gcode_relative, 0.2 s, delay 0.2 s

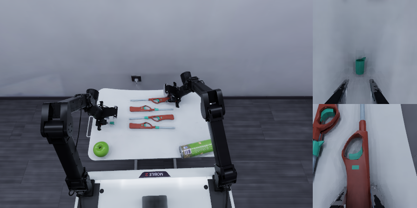R 497 -93 14, 0 72 -69, 100 0 1, 30. L 353 256 40, 1 -26 -96, -100 -2 0, 26. Camera -96 -13 996, 50 -1 -87, -4 -100 -1

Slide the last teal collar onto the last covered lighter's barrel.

T1 G91 G1 X0.0 Y0.0 Z0.0 A0.0 B0.0 C0.0 S16.0
T2 G91 G1 X-0.3 Y-2.4 Z-5.5 A0.0 B0.0 C0.0 S27.0
